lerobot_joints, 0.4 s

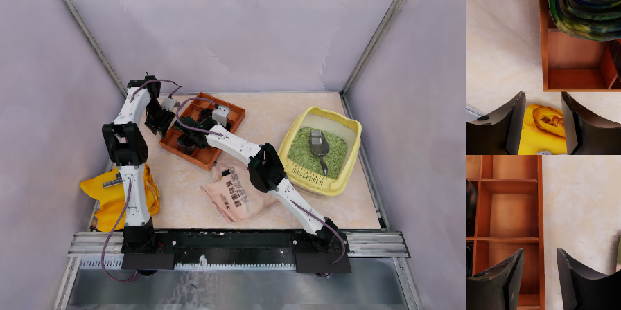R joints 51 152 143 -68 59 72, 438 39 87, 73 -43 -53, -50 -87 2, 39. L joints 1 140 131 -79 3 31, 456 325 82, 4 -4 -100, -50 -87 1, 39. Camera -117 -26 874, 50 3 -87, 0 -100 -4
{"right_j1.pos": 51.1, "right_j2.pos": 152.3, "right_j3.pos": 143.5, "right_j4.pos": -67.6, "right_j5.pos": 58.8, "right_j6.pos": 72.1, "right_grip.pos": 44, "left_j1.pos": 0.6, "left_j2.pos": 139.6, "left_j3.pos": 131.1, "left_j4.pos": -79.1, "left_j5.pos": 2.8, "left_j6.pos": 30.6, "left_grip.pos": 45}

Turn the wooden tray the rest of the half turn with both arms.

{"right_j1.pos": 50.8, "right_j2.pos": 149.9, "right_j3.pos": 131.9, "right_j4.pos": -55.9, "right_j5.pos": 58.1, "right_j6.pos": 70.8, "right_grip.pos": 44, "left_j1.pos": 0.8, "left_j2.pos": 138.1, "left_j3.pos": 120.1, "left_j4.pos": -68.3, "left_j5.pos": 2.8, "left_j6.pos": 29.8, "left_grip.pos": 44}
